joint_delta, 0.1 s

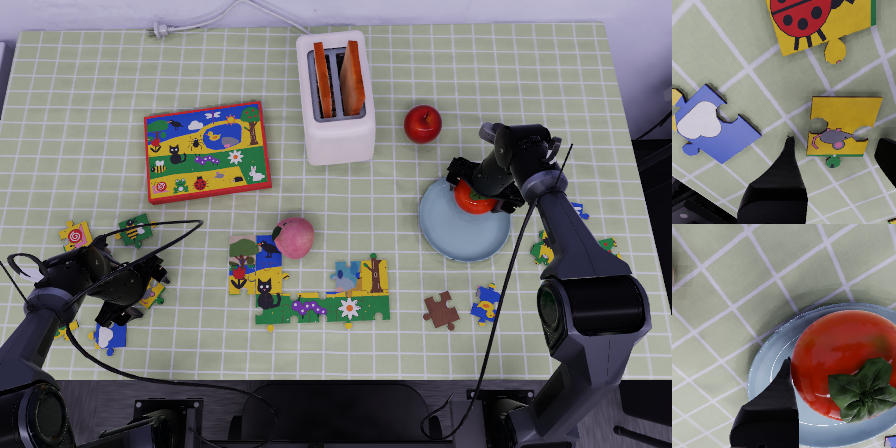R joints 2 120 -90 1 65 34, 409 -281 39, -3 0 -100, -53 -85 2, 81. L joints 15 96 -44 -6 46 -35, 234 346 11, -7 -8 -99, 80 -60 0, 69. Camera 149 -3 848, 25 -1 -97, -2 -100 0

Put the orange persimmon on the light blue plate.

R501497517500478500490 L498505501499493500501
